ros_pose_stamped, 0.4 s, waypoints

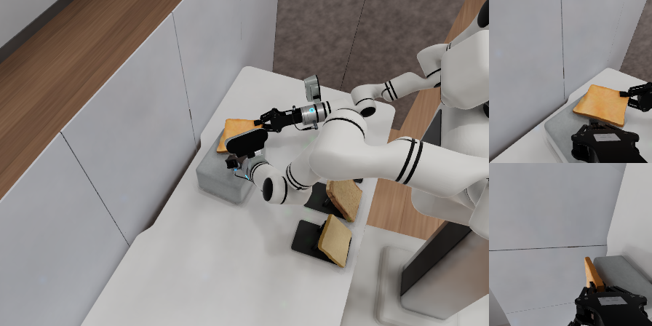R 497 -111 139, 87 45 -19, -17 -8 -98, 15. L 514 31 160, 55 -57 -61, -72 -70 0, 2. Camera 262 628 1021, 21 -55 -81, -94 -35 0
right_pose: {position: {x: 0.4972, y: -0.1108, z: 0.1393}, orientation: {x: -0.658, y: 0.403, z: -0.328, w: 0.545}}
right_gripper: {position: 0.0145}
left_pose: {position: {x: 0.5136, y: 0.0313, z: 0.1599}, orientation: {x: 0.828, y: -0.349, z: 0.404, w: 0.173}}
left_gripper: {position: 0.0021}

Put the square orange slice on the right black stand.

right_pose: {position: {x: 0.4982, y: -0.1130, z: 0.1498}, orientation: {x: -0.656, y: 0.404, z: -0.332, w: 0.544}}
right_gripper: {position: 0.0109}
left_pose: {position: {x: 0.5137, y: 0.0312, z: 0.1599}, orientation: {x: 0.828, y: -0.348, z: 0.404, w: 0.173}}
left_gripper: {position: 0.0019}
